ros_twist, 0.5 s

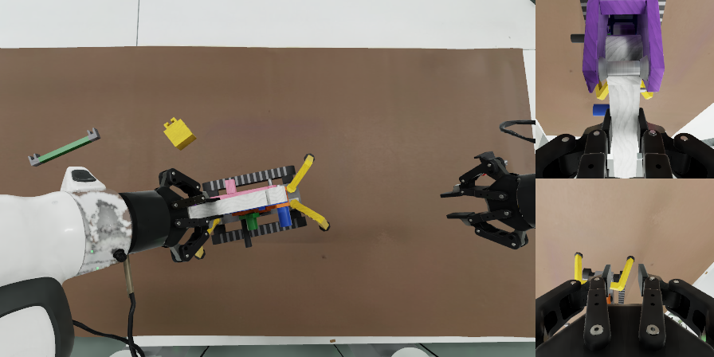R 470 -329 262, -3 33 -94, -97 -24 -6, 35. L 465 90 285, 12 -53 -84, 98 19 2, 25. Camera 462 0 748, 11 0 -99, 0 -100 0

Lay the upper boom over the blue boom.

right_twist: {linear: {x: 0.000, y: 0.000, z: 0.000}, angular: {x: 0.00, y: 0.00, z: 0.00}}
right_gripper: {position: 0.035}
left_twist: {linear: {x: 0.002, y: -0.005, z: -0.011}, angular: {x: 0.24, y: 0.07, z: -0.01}}
left_gripper: {position: 0.000}
